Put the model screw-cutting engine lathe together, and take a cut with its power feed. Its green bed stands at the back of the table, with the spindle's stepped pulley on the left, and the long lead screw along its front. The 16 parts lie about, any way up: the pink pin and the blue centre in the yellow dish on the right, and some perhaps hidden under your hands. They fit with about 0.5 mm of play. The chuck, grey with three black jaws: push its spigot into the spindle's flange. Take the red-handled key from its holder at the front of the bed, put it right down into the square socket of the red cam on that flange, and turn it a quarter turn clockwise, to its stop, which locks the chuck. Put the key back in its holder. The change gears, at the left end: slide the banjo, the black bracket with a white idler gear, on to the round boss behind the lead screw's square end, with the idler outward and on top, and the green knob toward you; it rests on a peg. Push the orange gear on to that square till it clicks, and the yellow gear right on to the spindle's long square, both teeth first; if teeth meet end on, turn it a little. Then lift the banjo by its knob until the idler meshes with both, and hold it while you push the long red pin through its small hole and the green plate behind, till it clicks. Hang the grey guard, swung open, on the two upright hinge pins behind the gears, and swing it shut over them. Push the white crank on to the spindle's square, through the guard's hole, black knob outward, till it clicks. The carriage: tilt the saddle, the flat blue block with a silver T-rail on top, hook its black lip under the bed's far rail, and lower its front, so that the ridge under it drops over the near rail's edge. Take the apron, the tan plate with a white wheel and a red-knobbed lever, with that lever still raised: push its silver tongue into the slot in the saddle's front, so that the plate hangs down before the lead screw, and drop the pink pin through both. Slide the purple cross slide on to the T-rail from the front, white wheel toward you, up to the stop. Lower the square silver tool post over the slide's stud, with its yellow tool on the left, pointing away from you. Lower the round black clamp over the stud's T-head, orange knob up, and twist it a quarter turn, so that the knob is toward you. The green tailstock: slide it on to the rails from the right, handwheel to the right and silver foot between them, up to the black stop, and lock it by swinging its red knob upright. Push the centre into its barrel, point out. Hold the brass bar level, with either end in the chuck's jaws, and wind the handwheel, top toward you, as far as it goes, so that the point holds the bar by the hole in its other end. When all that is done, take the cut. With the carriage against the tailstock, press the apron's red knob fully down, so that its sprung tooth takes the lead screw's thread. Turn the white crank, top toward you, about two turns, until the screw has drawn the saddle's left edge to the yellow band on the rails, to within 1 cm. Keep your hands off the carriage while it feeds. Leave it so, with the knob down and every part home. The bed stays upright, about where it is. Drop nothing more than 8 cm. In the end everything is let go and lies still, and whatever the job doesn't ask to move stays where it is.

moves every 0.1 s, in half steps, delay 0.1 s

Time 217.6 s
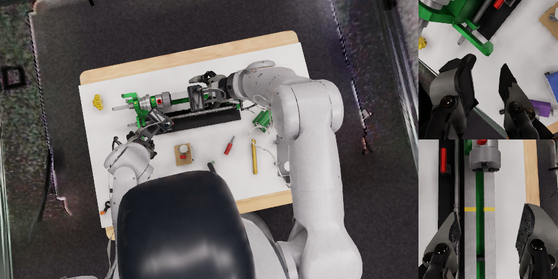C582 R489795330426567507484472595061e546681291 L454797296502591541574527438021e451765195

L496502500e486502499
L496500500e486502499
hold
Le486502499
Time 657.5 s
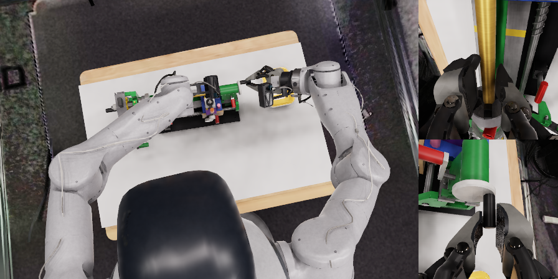C582 R530809343411545513487450586013e592742265 L479812331498597526515526405014e427725263

R493494487
R493496489
R493498489
R493498491
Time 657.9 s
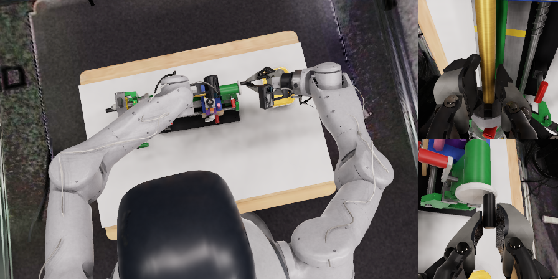C582 R530808342411545513487450585013e594742264 L479812331498597526515526405014e427725263

R493498493
R493498493
R493498493
R493498493
R491498493
R491498493
R493498493
R493498493500498502514 L500502500500500500514
R493498493500498502512 L500502500500500500508
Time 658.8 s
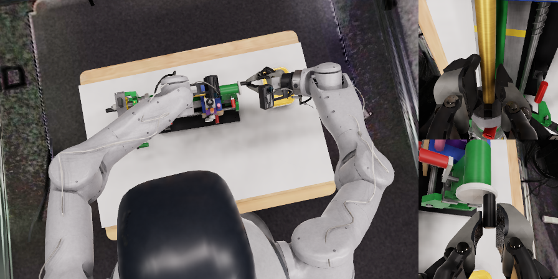C582 R530808342411544513487450586015e594742264 L479812331497597526515526405014e427725263

R494500496500498502507 L502500500500500500505
L510498499
L510498499
L510498499
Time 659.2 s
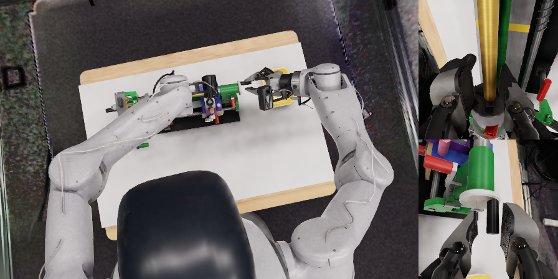C582 R529808341411543512487450585024e594742264 L478812332496597526515526405021e427724263

L512498499
L512498499
R520490498 L513480493
R541480495 L513462487
R545474494496508500500 L511444491503504490500
R533474491494516502500 L505436492505506486500
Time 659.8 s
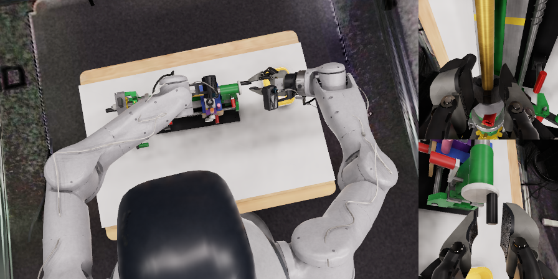C582 R533805341411543512488450586024e597741262 L478808330496597525515526405021e424723263

R510476481490522503500 L489432493507508483500
R494480471486528503500 L483430493510512479500
R492488475492516501500 L490456495507508487500
R492496471492514501500 L484462495507508485500
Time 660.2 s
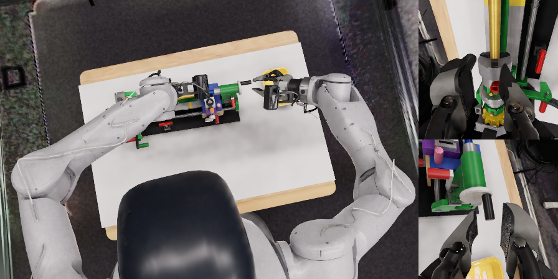C582 R534800338413543524503456590024e605740252 L473796329507595530513529405021e409719260

R488492475488524503500 L473454490508512477500
R486494471490518503500e527486466 L468460495505508482500
R486498469490518503500e524484470 L464468493505508484500
R485502467488522501500 L459468487508512479500
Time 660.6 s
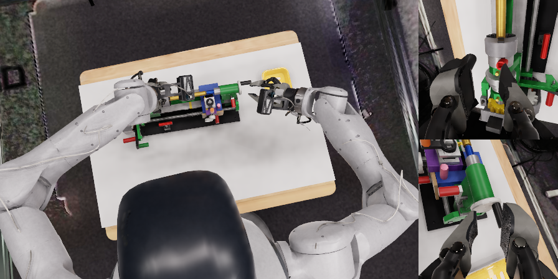C582 R531799334416542534518463591024e610739245 L467789327519592533511531406021e397717254

R483504465490516501500 L455474490507508483500e442500449
R481504464490516503500 L457484486505506484500e452504450
R481504464490524503500 L453486482504508480500
R479504464490518503500 L451490486503506484500
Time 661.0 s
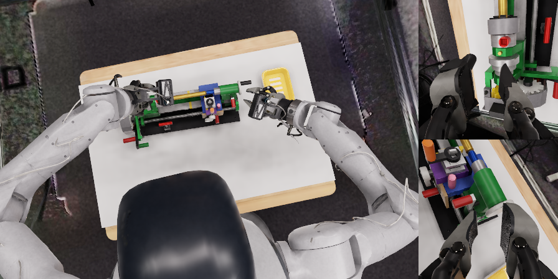C582 R528799329422544544533469589024e613738239 L456785325532588535509534406021e385716244

R479506460488516503500 L451492488503506486500
R479506466488524503500 L447496484503508484500
R477506464490518503500 L449498488501504486500
R475508462490518503500 L449502488501502486500
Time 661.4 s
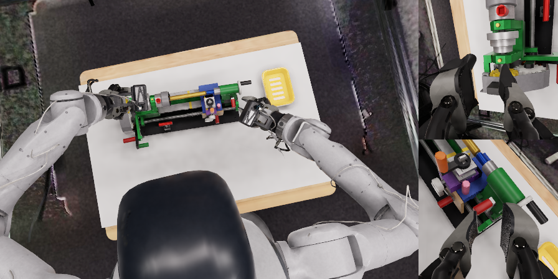C582 R524801323428546552547477585024e615738233 L444785323542584535509535407021e377714234

R477510464488524503500 L445502488503504484500
R475508464490518505500 L447506488501504488500
R475510466490518505500 L449512488501502488500
R477518466488524505500 L449516488501504484500
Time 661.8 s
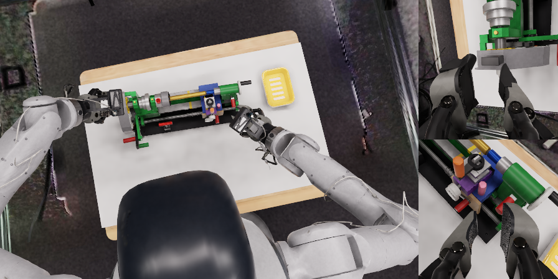C582 R520803317436549560560483578024e614740229 L432786320550579535510535407021e373713228

R475516464490518505500 L451518488499502488500e491488489
R477518466488518505500 L455526488499502490500e496490496
R478522470488524505500 L453530488501504488500
R478518472490518505500 L459530491501500490500
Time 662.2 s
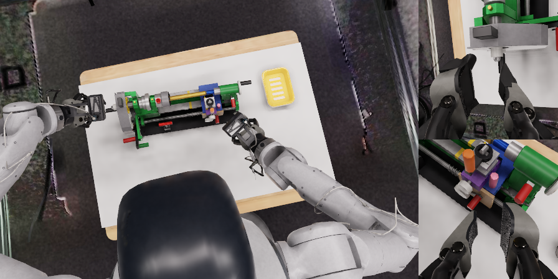C582 R517806312446552566573490568024e610745224 L422790318557574535511535407021e372712225

R480524472488518505500 L467542489501500490500
R486530479488524505500e463536467 L473548490501502488500
R482528478490518505500e464532469 L475546490499502490500
R485524491492512503500 L488540495499500492500
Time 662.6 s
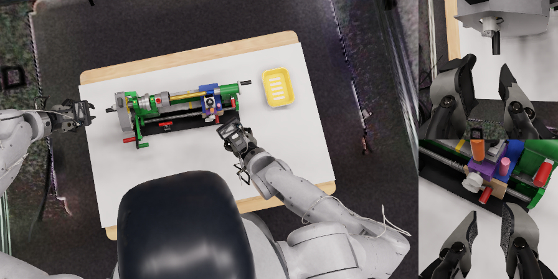C582 R514811307454555569582497557024e604751219 L413799317562570536513535407021e373715226

R490522501496508502500 L496536498501500492500
R490518505498506502500 L502534496500502494500
R492514505498506500500 L502528496
R496508504 L506514498500502496500
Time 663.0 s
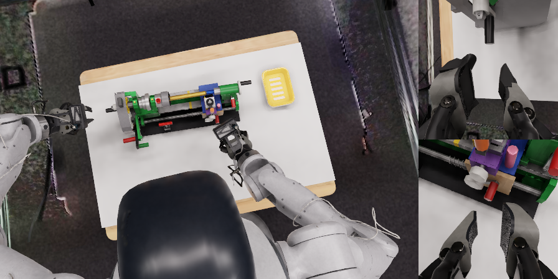C582 R512815307458557570586499552024e599755217 L410806316564568536515535408021e376719228

R494508505 L512508501
R493508509 L518506503
R493508511 L522506502
R493508511 L520506504
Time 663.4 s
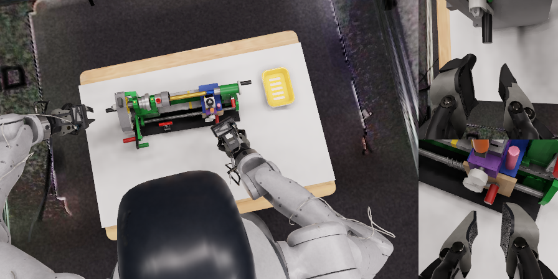C582 R511817309459557571586499551024e597757218 L410808317564568536515535408021e377721230

R493508509 L518506503
R493508509 L518506503
R496506506 L516502501
L514498501
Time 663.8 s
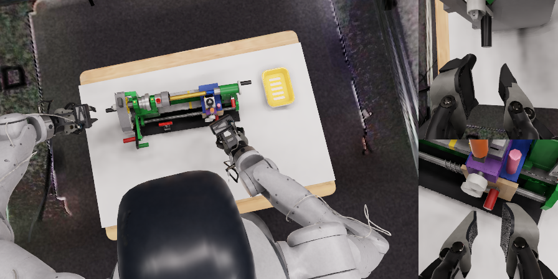C582 R510819311459557571586499551024e596758219 L412810317564568536515535408021e378722231

L512498501
L512498499
L510496499
L510496499
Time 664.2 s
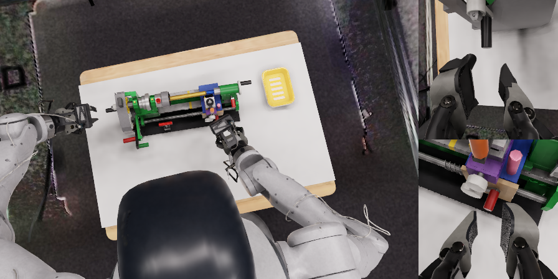C582 R510819311459557571586499551024e595758219 L412810318564568536515535408021e379722231

L510496499
L512496499
L512496499
L508498499
L508498501
L508498501
L508498499
L508498499
L508498499
L506498500
L506498500
L506498500
L508498499
L508498499
L506498500
L506498500
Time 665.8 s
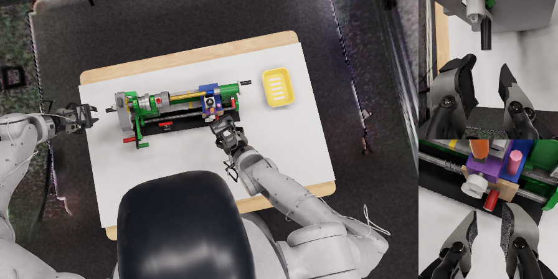C582 R510819311459557571586499551024e595758219 L413810317565567536515535408021e379722231

L506498500
L506498500
L506498500
L506498500
L504498500
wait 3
R500500500500500500484
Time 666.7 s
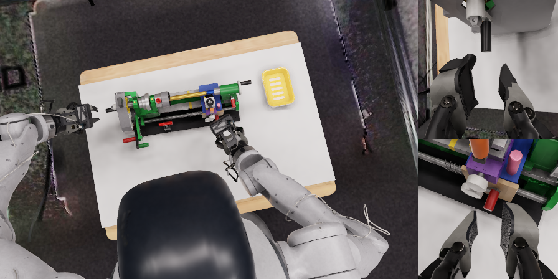C582 R510819311459557571586499551024e595758219 L413810317565567536514535407021e379722231

R500500500500500500484
R500500500500500500491
hold
hold
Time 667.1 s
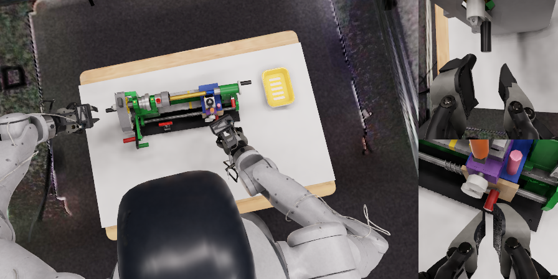C582 R510819311459557571586499551007e595758219 L413810317565567536514535407021e379722231

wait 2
R498502504
R495506510
R495506510
R495506510
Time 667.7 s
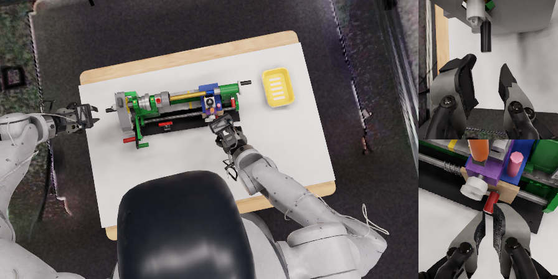C582 R509820312459557571586499551007e594759220 L413810317565567536514535407021e379722231

R493508509
R495506508
R496506506
R495508508
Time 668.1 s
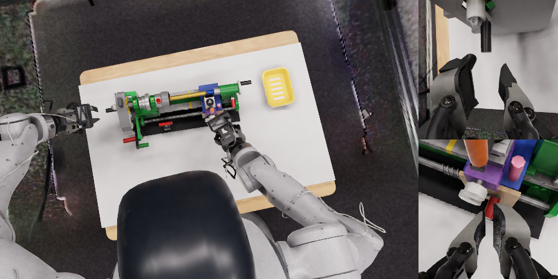C582 R508821313459557571586499551007e593760221 L413810317565567536514535407021e379722231

R498506506
R500508504
R502512502
R504514500
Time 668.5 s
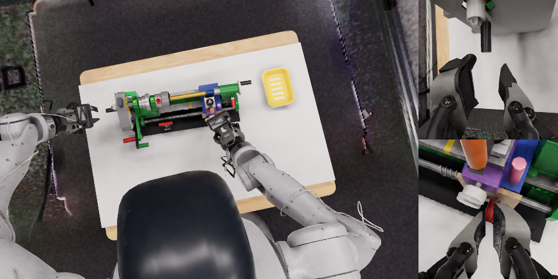C582 R508822314458557571586499551007e592761221 L413810317565567536514535407021e379722231

R506516500
R504516498
R504514498
R504514498
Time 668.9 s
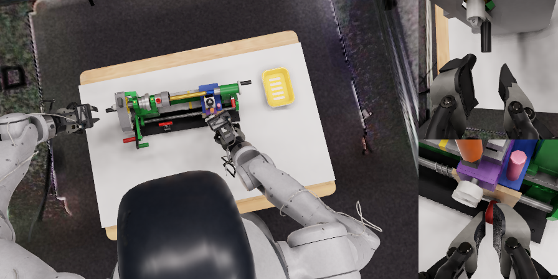C582 R508824315458557571586499551007e591761221 L413810317565567536514535407021e379722231

R504514498
R502512498
R502512498
R500510496
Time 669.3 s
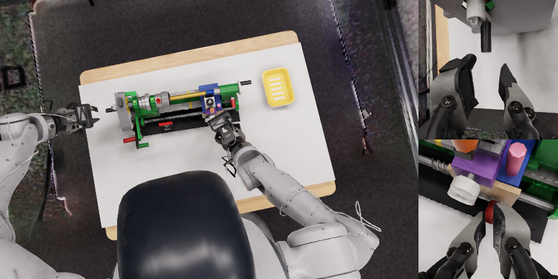C582 R509826315458557571586499551007e591761221 L413810317565567536514535407021e379722231

R500510496
R502510496
R502512496
R502514496
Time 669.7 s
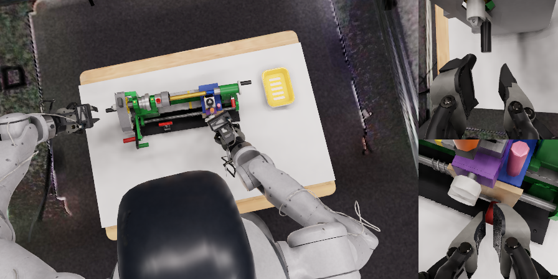C582 R508827315458556571586499551007e590761221 L413810317565567536514535407021e379722231

R500500500500500500500
hold
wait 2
R507486489 L510506505508500501500
R514470479 L519512510518500499500
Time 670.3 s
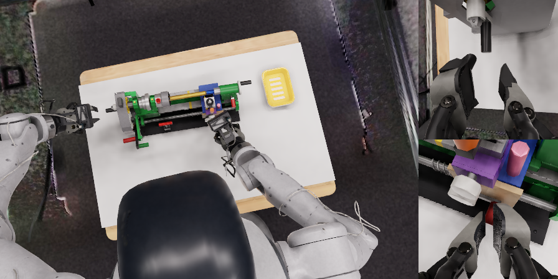C582 R508826315458556571586499551007e591761221 L414810318565566537514536408021e379722231

R521466470 L524518506518500499500
R525468466 L522520504516500501500
R525470464 L519518508510500503500
R525468464 L517518507
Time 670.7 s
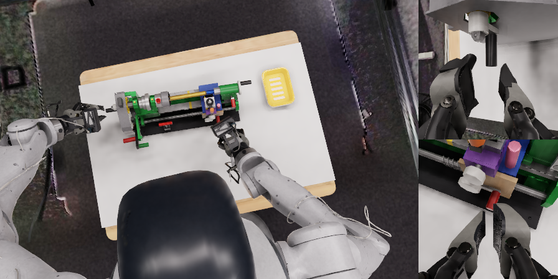C582 R511819309458556571586499551007e597757217 L418813320565561545515548413021e379725230

R521466466502500500500 L513514509
R519464465504500502500 L507514507
R504464474511500507500 L504512504
R493468483515500509500 L502508504
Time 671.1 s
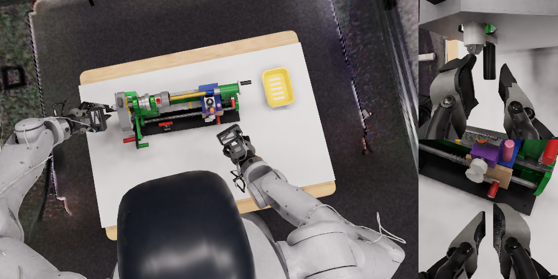C582 R514812303457553573586499551007e602752213 L421815322565561545514548414021e381727231

R491476487513500509500 L500506504
R495486492508500505500 L498504502
R495490492506500504500 L498504500
R493486493508500505500 L498504500
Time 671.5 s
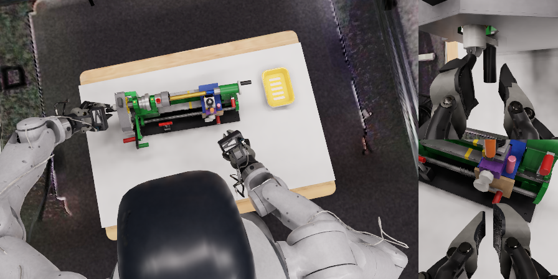C582 R513807302454544578586499551007e603751210 L422816322565561545514548414021e382727232

R493488491506500504500 L498504500
R495488492506500504500
R495488494506500504500
R495488494506500504500
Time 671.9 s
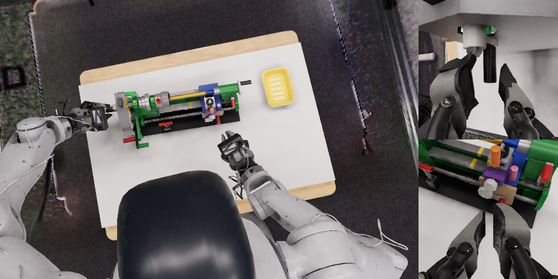C582 R512804301453538580586499551007e603751209 L422816322565561545514548414021e382727232

R495490494506500504500
R498498496
R500502496
hold
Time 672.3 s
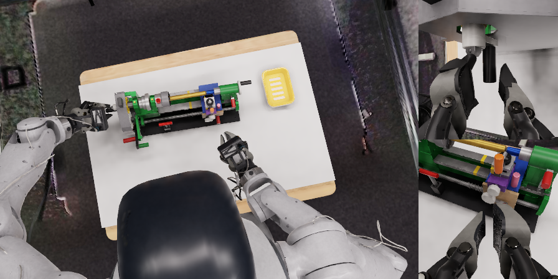C582 R511803300452534581586499551007e603751208 L421816322565561545514548414021e382728232

hold
L498500500500500500494
L498500500500500500494
L500500500500500500489
L502498498500500498491
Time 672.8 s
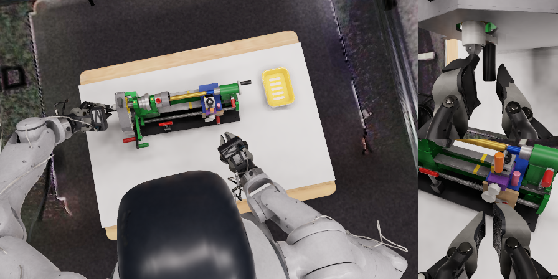C582 R511803300452534581586500551007e603751208 L421816322564562545514548414015e382728232

L502498498500500498493
L500498500500500500495
L500500500500500500495
L502498500500500500504
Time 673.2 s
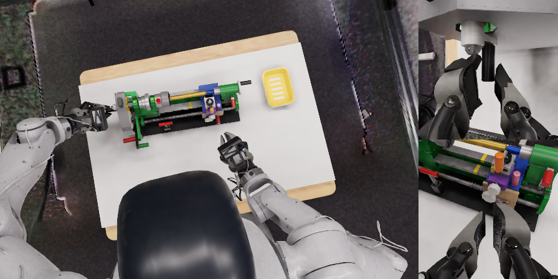C582 R511803300452534581586500551007e603751208 L421816322565561545514548414012e382728232

hold
hold
hold
L500498506
L499498512
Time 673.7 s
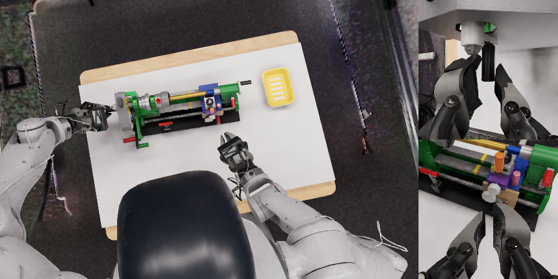C582 R511803300452534581586500551007e603751208 L421816322564562545514548414012e382728232

L499498514
L499496514
L499494514
L499494512
